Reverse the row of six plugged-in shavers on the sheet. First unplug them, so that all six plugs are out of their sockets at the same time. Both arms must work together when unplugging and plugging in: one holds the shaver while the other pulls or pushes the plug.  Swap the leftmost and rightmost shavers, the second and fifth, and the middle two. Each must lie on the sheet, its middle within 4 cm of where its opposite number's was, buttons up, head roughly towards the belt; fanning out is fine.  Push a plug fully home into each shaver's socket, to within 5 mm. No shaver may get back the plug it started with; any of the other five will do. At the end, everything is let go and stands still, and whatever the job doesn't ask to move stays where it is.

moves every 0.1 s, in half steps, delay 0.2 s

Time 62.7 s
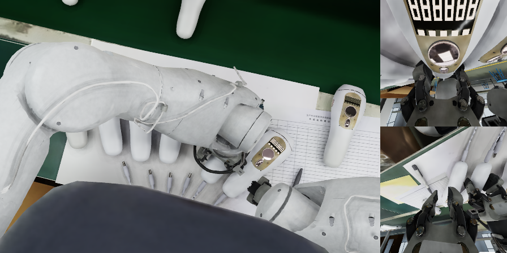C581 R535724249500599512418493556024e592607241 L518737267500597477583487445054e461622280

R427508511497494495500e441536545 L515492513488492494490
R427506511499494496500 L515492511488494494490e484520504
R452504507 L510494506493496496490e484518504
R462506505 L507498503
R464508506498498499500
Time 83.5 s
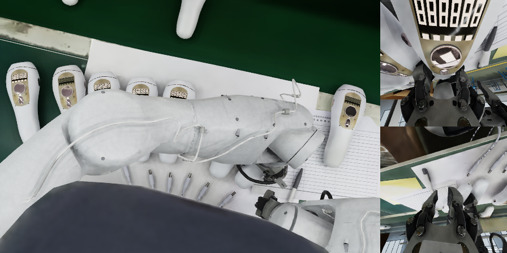C581 R549730242497599515408492539024e604610229 L538739261494599487574496433054e472640267

R577496496504484501500 L499512504509500502490
R579496496504484501500 L502510500
R582496499504484501500 L500508502
R580496498504486501500 L501506504
R578488498504486501500 L501504504502500500514
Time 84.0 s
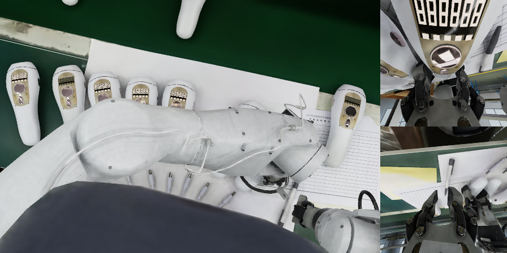C581 R566729240491598517404487523024e607597219 L537741261493599491574499432054e473641265

R579480496502486500500 L500502502502500500505e495516495
R566482499504490499500 Le495518495
R551474498504494499500 L501502496
R540464495
R527474500 L500482502
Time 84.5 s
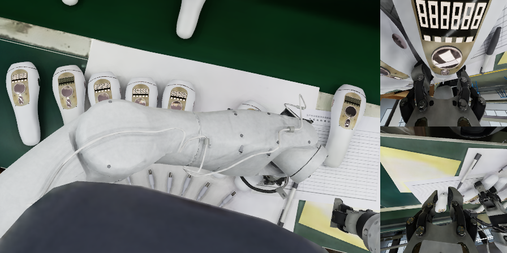C581 R581724239487597518402485513024e605587215 L537741261493599491574499432059e472641266

R509490502e491486504 L500462502
Re494496508 L501440504
L499428504
L501450506
L482464512500494500500e467496526
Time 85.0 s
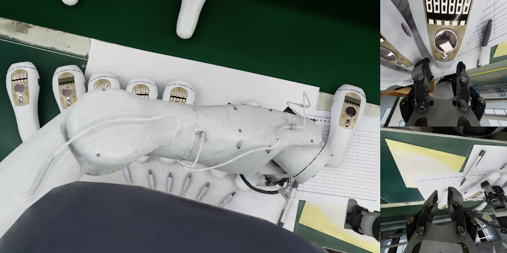C581 R583722239488597519402485513024e604583214 L537731261492599491574500433059e469638270

L459466518500484500500e445500538
L444476523500478498500
L438488527501478498500
L438496527500476500500
L433498536504478501500
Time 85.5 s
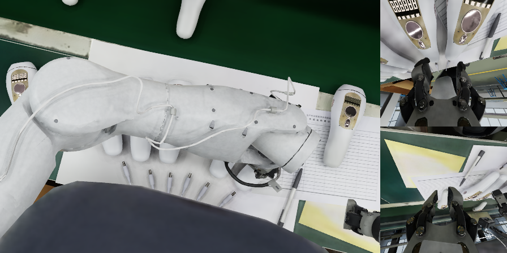C581 R583722239488597519402485513024e604583214 L527725264494599488583498444059e458633278

L430498543506480501500
L431500537504480501500
L431500531502478501500e445464521
L431498531502478501500
L434498532504478499500
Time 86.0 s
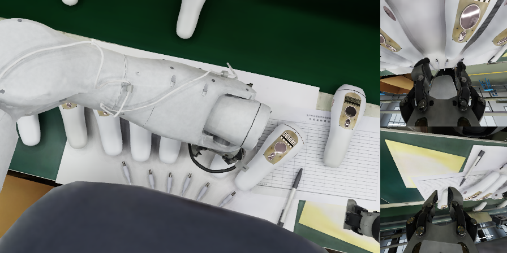C581 R583722239488597519402485513024e604583214 L510725271496599488593499464059e446623285

L461500517502488500500
L468502514502490500500
L466502514501488498500e472482504
L461504517500488500500e474476504
L469502517502492500500
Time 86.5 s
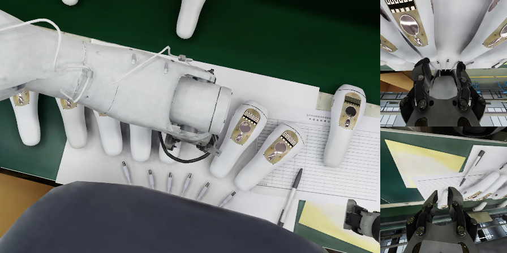C581 R583722239488597519402485513024e604583214 L497726275498599488598500480059e435618288

L479502515502494500500
L487502507e500480500
L493506504501498498500e510474500
L492506510
L492508508502500500500
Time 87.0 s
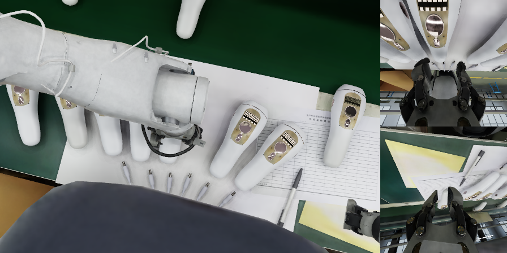C581 R583722239488597519402485513024e604583214 L492727277499599488599499486059e432615288

L495508505500498500500
L493510506e518478498
L493510506501498498500e524472498
L494502512
hold
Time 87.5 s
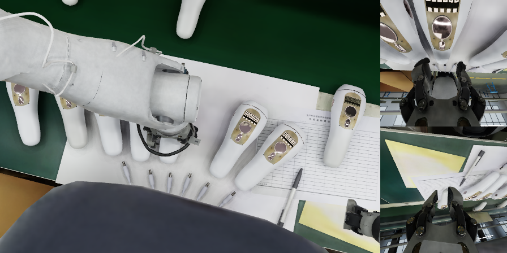C581 R583722239488597519402485513024e604583214 L490729279499599488599500489059e434611288

L504500499
L504500501
L506500501
L506500499
L504500499
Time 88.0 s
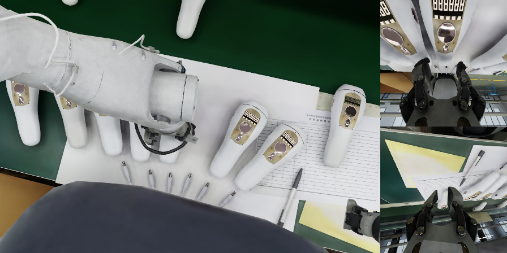C581 R583722239488597519402485513024e604583214 L489729279499599489599500488059e435610288

hold
hold
hold
L500512500
L500526498
R472504502498498499500 L499536496498500500500
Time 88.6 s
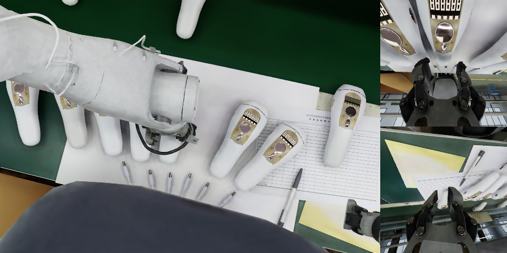C581 R583722239488597519402485513024e604583214 L490730279500599489599499488059e436610288

R444506507 L496542499e528516496
R423506512498496499500 L496534499e528508496
R422508510 L494524501
R418508511498498500500 L496520501
R446504506e491518531 L496514501
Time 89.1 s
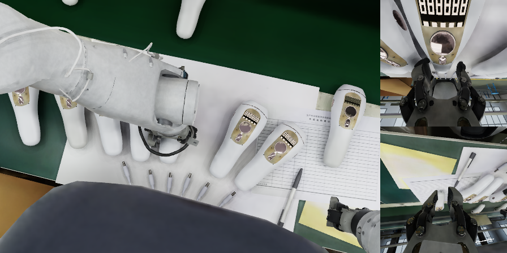C581 R571723241491598517401488513024e603587219 L490738279500599488599499488059e439614288

R446504506498496500500e488520536 L496512501
R438506508 L498512500e516500496
R420508510498498499500 L498514499e518500496
R444506505 L497508503
R442504505498496500500 L497502505500500502481
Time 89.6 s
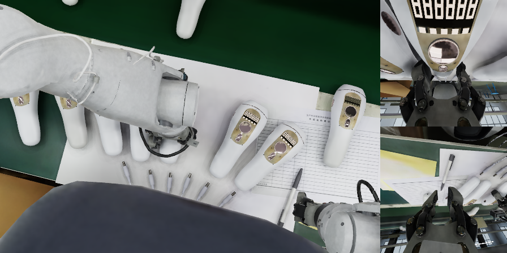C581 R557725243493599515401491513024e601594227 L490741278500599487599499488059e441616287

R436506509 L496500501500500500481
R421508512498496500500 L496500501500500500487
R448506508 L496502501500500500487
R447506508498498500500 L496502501500500502487
R439508512499500496500 Le510492498
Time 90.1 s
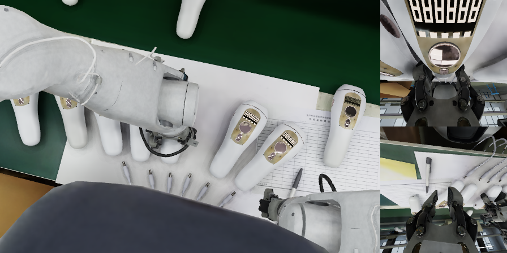C581 R541727244494599512401492511024e595604238 L490741279500599487599499488054e443615287

R421506514500496498500
R446504506e450510542
R447506508498498500500e444504542 L498496500
R442506514 L498490500498500500490
R424506518500498498500 L500486500
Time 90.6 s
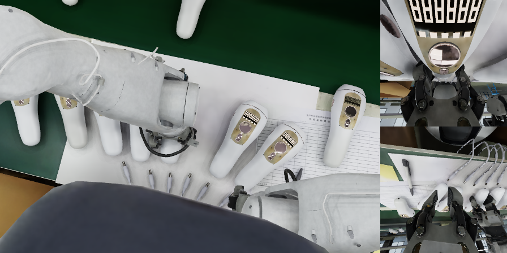C581 R526728246496599510401495511024e584609248 L490741278499599487599499488054e443614287

R448506508e442506532 L505488503
R447506510500498500500e435498530 L504488501497500495490
R442506514499498496500 L506484501494500491490
R424504518500498498500 L507482503493500489490
R447504510 L507486503496500493490
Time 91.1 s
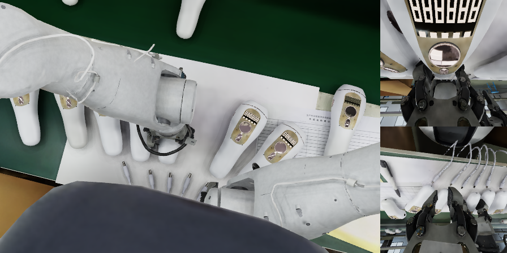C581 R513730248498600509401497510024e570611255 L489739278501599484599497488054e441613287

R447504510500498498500e434492516 L504488501494500491490
R439506512e416490518 L506488499489500488490
R432504518500496498500 L503488503489500488490
R452504513 L505490505494500491490
R461510507 L505492505494500493490
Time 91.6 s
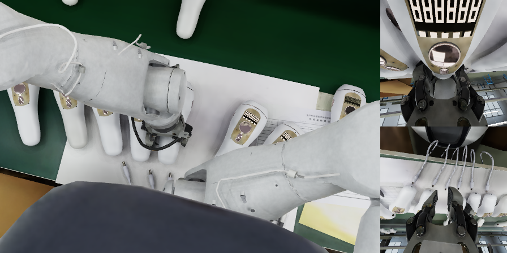C581 R498731251500600507400499509024e555613259 L489737278509597476598487488054e437612288

R466514504498500499500e455506502 L507492503494500493490
R468512505e457502502 L505494505496500493490
R475510508 L506494501497500495490
R483510508 L504496501497500495490
R490506500 L506496501
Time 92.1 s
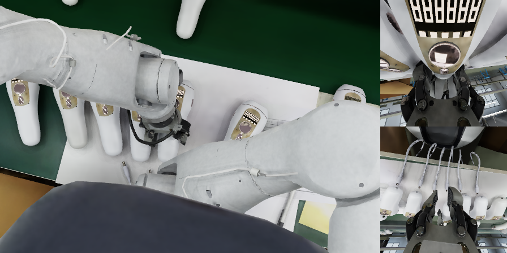C581 R489734252500600507400499508024e546615260 L490735278514595472598482488054e434611288

R496508499 L504498501
R498512500 L506498501
R498514500 L506496501
R497514503 L504498499
R496512501 L502498500
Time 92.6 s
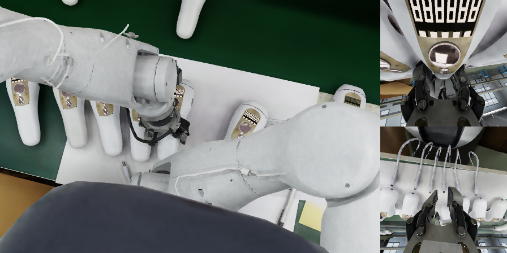C581 R489736252500600506400500508024e543617260 L490735278515595472597481488054e434611288

R499508502
hold
hold
hold
hold
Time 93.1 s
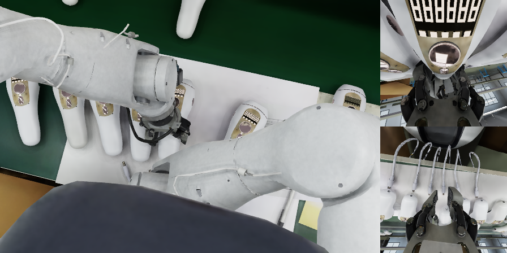C581 R488738252500600505400500508024e543619260 L490735278516595472597480488054e434611288

R498508499496500499500
R497516495494500499500
R497522497494500499500
R499524496
R500518500
R500514498
R500508500498498500477
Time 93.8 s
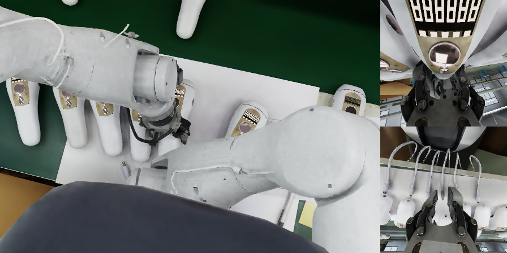C581 R488743251501600502400500508024e542622260 L490735278516595472597480488054e434611288

R500504500498498500477
R500500502500500500487
R500500502502502500492
R500500502502500500492
R500500500500500500492
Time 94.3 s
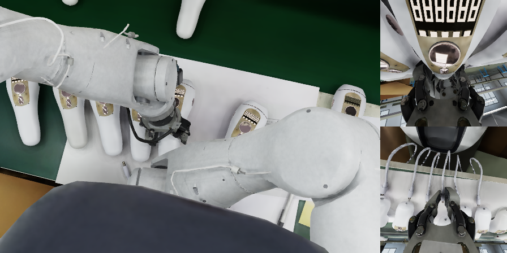C581 R488744251501600502400500508009e541623260 L490735278516595472597480488054e434611288

hold
hold
R500488500
R498478500
R492466508494504501492
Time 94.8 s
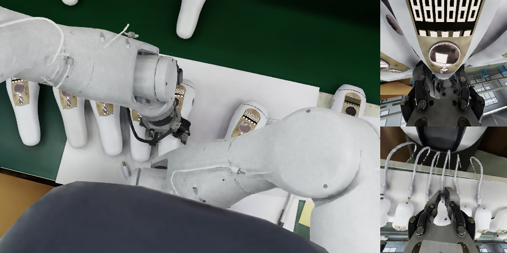C581 R488743251501600501400500508009e542622260 L490735278516595472597480488054e434611288

R488458511490506502492e515476501
R487460515492508502492
R487468513492508502492
R492482510496504501492
R498492509
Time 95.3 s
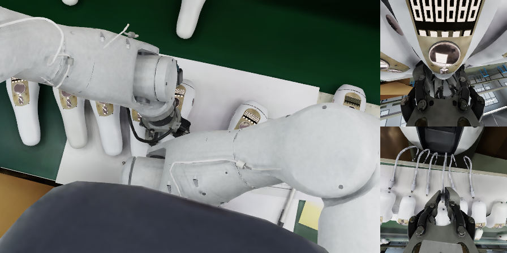C581 R485735252500600493401500512009e543618260 L490735278516595472597480488054e434611288

R501498504
R501498504
hold
hold
hold
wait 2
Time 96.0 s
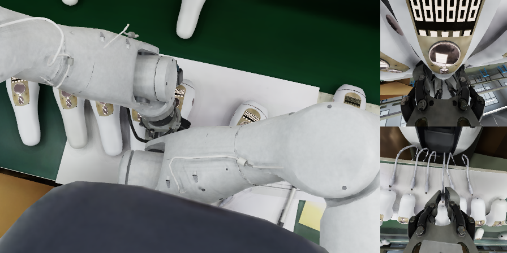C581 R485734253499600494401500513009e544616260 L490735278516595472597480488054e434611288

R501492504500502500492
R502482508500504500492
R500488510
R500498510e489482498
R502502508e485484499
R504504507
R501504504
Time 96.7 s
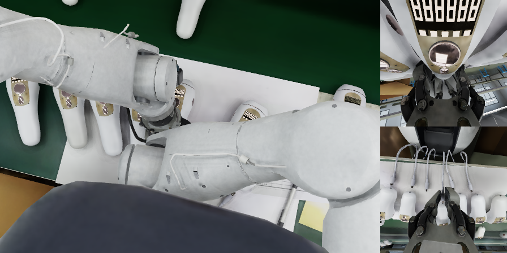C581 R485732255499600494401500515009e544614260 L490735278516595472597480488054e434611288

R501504504
R500506502
R500506502
R500504500
R502504500
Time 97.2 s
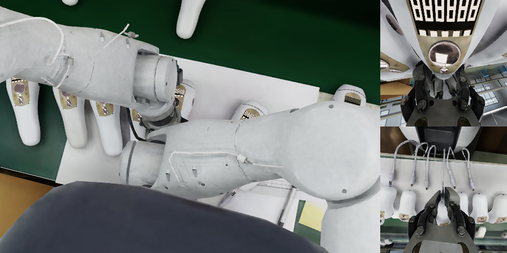C581 R485732256499600493401500515009e543614260 L490735278516595472597480488054e434611288

R500500500
R498498500e491490498
R496502499e489492498
R498504500
R500504500
R502504500
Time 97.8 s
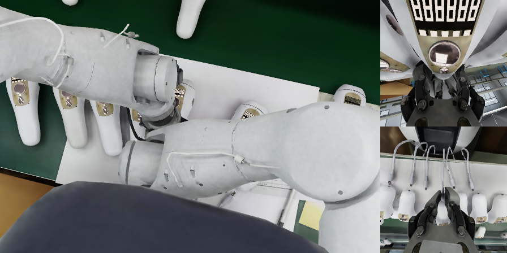C581 R485733256499600494401500514009e542613260 L490735278516595472597480488054e434611288

R502504501
R505504503
R503502503
R501502504
R502500508
R500498510
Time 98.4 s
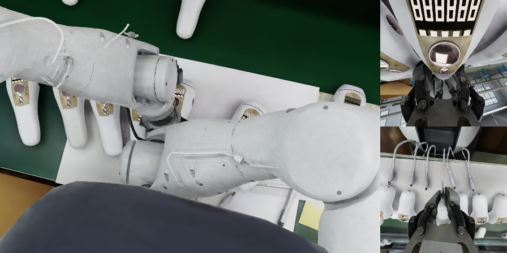C581 R485733256499600493401500514009e542613260 L490735278516595472597480488054e434611288

R501498514
R504498516
R505500519
R503502522
R503502520
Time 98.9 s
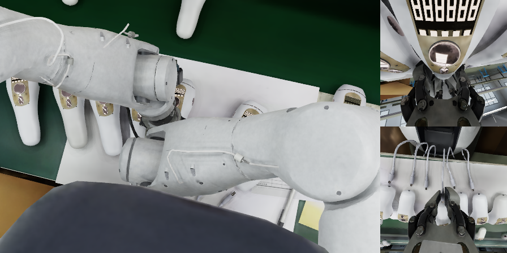C581 R485733256499600491401500514009e542613260 L490735279516595472597480488054e434611288

R502502518 L501500496
R504502516 L501500496
R504502516 L499500494
R503502514 L501500494
R503500514 L501500494
R503500514 L499500494
R503502514 L499500494
R503500514 L501500494
R503500514 L501500494
R503500514 L499500494
R503500514 L499500494
R503500514 L501500494
R503500514 L501500494
R504498516 L499500494
R502498516 L499500494
R500500518 L501500494
R502500518 L501500494
R507500519 L499500494
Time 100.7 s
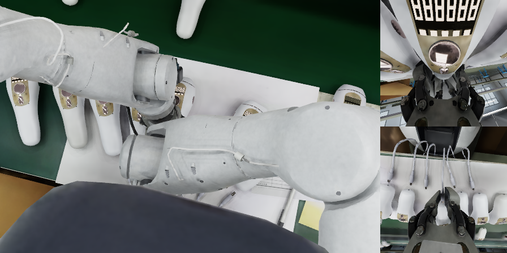C581 R485733257499600491401500514009e542613260 L490735279516595473597480488054e434611288

R505502519 L499500494
R502504518 L501500494
R504502518 L501500494
R504500518 L500500492
R504500518 L500500492
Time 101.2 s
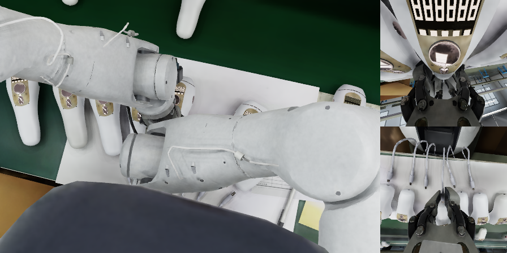C581 R485733257499600491401500514009e542613260 L490735280516595473597480488054e434611288

R504500518 L500500492
R504500518 L500500492
R504500518 L500500492
R504500518 L500500492
R504500518 L500500492
R504500518 L500500492
R504500518 L500500492
R504500518 L500500492
R504500518 L500500492
R504500516 L500500492
R504500516 L500500492
R504500518 L500500492
R501500504 L500500492
R501500494 L500500492
R499500488 L500500492
R499500486 L499500494
R498502484
R497502486
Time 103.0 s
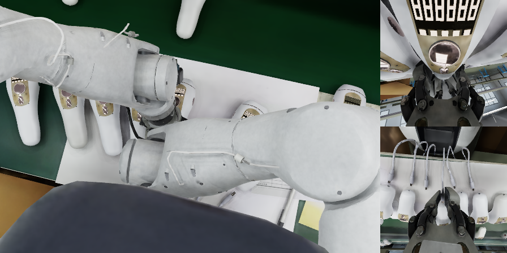C581 R485733256499600494401500515009e542613260 L490735278515595471597480488054e434611288

R496502482
R495502479 L501500504
R494504475 L501500504
R495504479 L501500504
R496502484 L501500504
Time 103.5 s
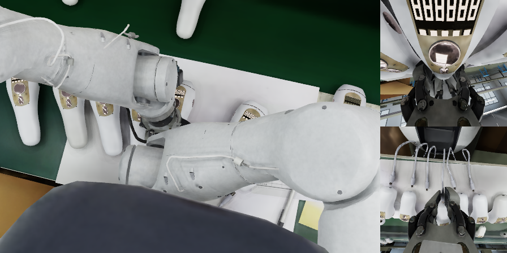C581 R485733254500600495401500515009e541613260 L490735278515594471597480488054e434611288

R497500488 L501500504
R497500488
R496500493
R497500497
hold
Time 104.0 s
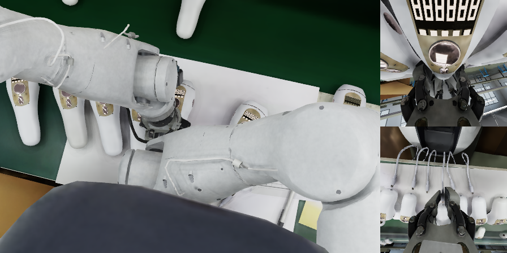C581 R485733253500600494401500514009e541613260 L490735278515595471597480488054e434611288

hold
hold
R501494504496502501492
R502488508492502502492
R504492518
R505498521
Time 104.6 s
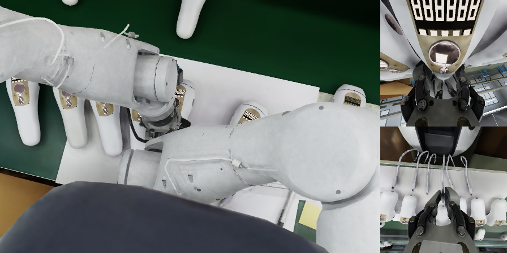C581 R484732251499599490401500514009e541613260 L490735278515595471597480488054e434611288

R504502516
R505502513
R507504511
R506504509
R504504507
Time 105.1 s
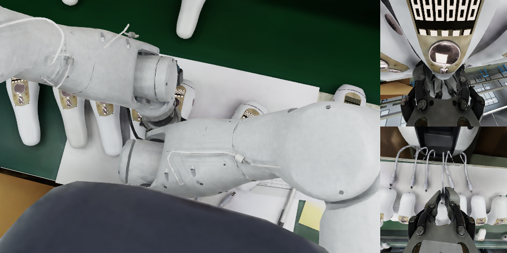C581 R485732254498600490401500515009e542613260 L490735278515595471597480488054e434611288

R504504507
R505502505
R507502504
R505500503
R503498503
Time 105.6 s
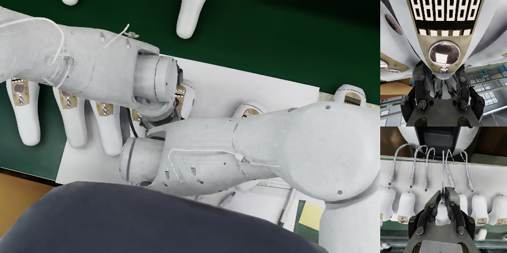C581 R485733255498600490401500515009e542613260 L490735278515595471597480488054e434611288

R501498504
R501502504
R501502504
R503502503
R505502503
R505502505
R506500507
R504500507
R504498509
R505498511
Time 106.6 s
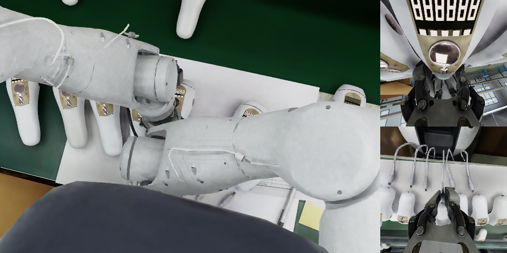C581 R485733256498599490401500515009e542613260 L490735278515595471597480488054e434611288

R505498513
R506496517
R507498519
R507502521
R507502519
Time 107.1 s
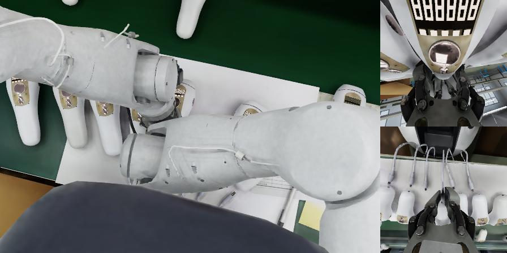C581 R485732256498599489401500514009e542613260 L490735279516595472597480488054e434611288

R506500517e496492499
R506500515e496492499 L499500496
R508500515 L499500496
R508500515
R508500515
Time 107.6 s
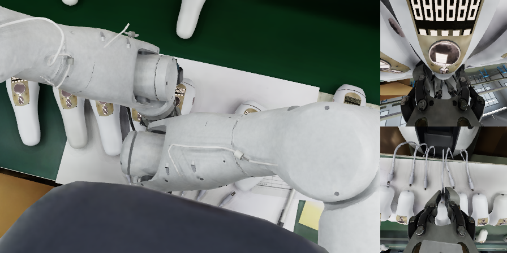C581 R485733257498599489401500515009e542613260 L490735279516595472597480488054e434611288

R506500515
R505500513 L499500496
R505500513 L499500496
R505500513 L499500496
R505500513 L499500496
R505500513 L499500496
R505500511 L499500496
R505500511 L499502494
R505500511 L499502494
R505500511 L499500496
R505500511 L499500496
R504502501 L499500496
R502502491 L499502496
R502500491 L499502496
R499500488
R496500482 L501500506
R495498481 L501500506
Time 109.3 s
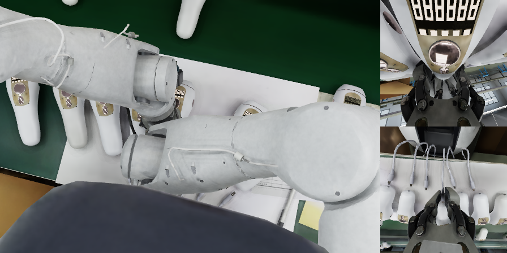C581 R486733256499600491401500515009e542613260 L490735278515594471597480488054e434611288

R495500477 L499500506
R495502477 L499500506
R494502475
R495502479
R494500483
